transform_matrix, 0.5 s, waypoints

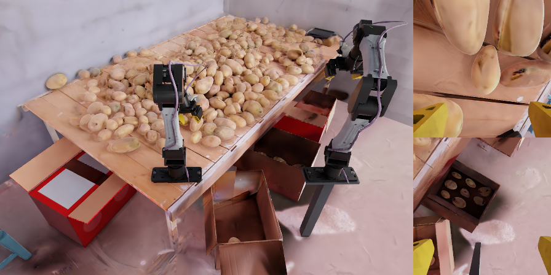R 269 -360 750, 44 -2 -90, -1 -100 2, 94. L 238 260 547, -8 -29 -95, -28 -91 30, 69. Camera -747 198 1325, 75 -1 -66, -1 -100 0
right matrix: 0.896 -0.008 0.444 0.269 0.001 -1.000 -0.020 -0.360 0.444 0.018 -0.896 0.750; gripper: 0.094
left matrix: 0.957 -0.280 -0.078 0.238 -0.290 -0.912 -0.291 0.260 0.010 0.301 -0.953 0.547; gripper: 0.069

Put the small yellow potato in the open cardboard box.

right matrix: 0.896 -0.008 0.444 0.269 0.000 -1.000 -0.020 -0.360 0.444 0.018 -0.896 0.750
left matrix: 0.962 -0.262 -0.077 0.233 -0.273 -0.911 -0.311 0.238 0.011 0.320 -0.947 0.469; gripper: 0.057
